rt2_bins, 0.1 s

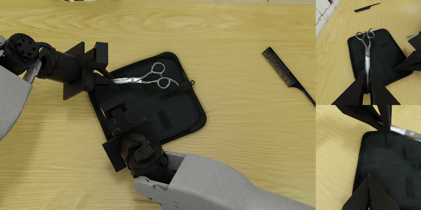R 450 104 20, 55 35 -76, 52 -85 -1, 0. L 545 130 62, 5 -73 -68, -100 -7 1, 10. Camera 161 18 1003, 33 1 -94, 3 -100 0

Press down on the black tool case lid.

0 128 129 128 128 128 128 255 128 128 128 128 128 128 255
